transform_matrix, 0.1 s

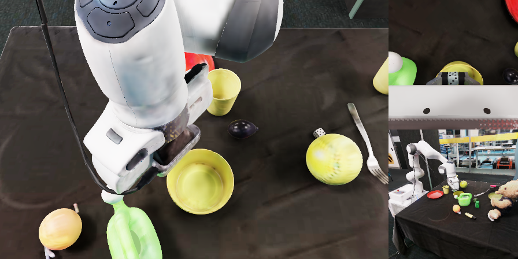R 562 -80 114, 2 3 -100, -76 65 1, 16. Camera 738 -35 533, -45 0 -89, 0 100 0
matrix: -0.649 -0.761 0.016 0.562 -0.760 0.649 0.029 -0.080 -0.032 0.007 -0.999 0.114; gripper: 0.016

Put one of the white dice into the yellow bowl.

matrix: -0.719 -0.695 -0.004 0.593 -0.695 0.719 -0.001 -0.031 0.004 0.002 -1.000 0.078; gripper: 0.001
